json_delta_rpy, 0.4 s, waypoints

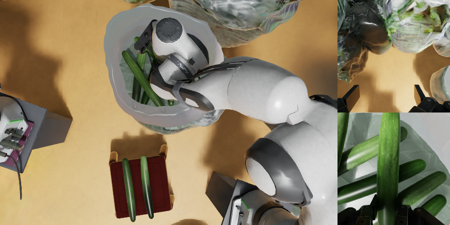R 401 28 439, 2 0 -100, 96 -27 2, 32. L 350 536 888, 46 2 -89, 2 -100 -2, 88. Camera 169 -14 1431, 5 -4 -100, 35 -94 6

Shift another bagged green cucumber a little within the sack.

{"right": {"position": {"x": -3.8, "y": 0.2, "z": 18.9}, "rotation": {"roll": 0.0, "pitch": 0.1, "yaw": 0.7}, "grip": 0.00}}
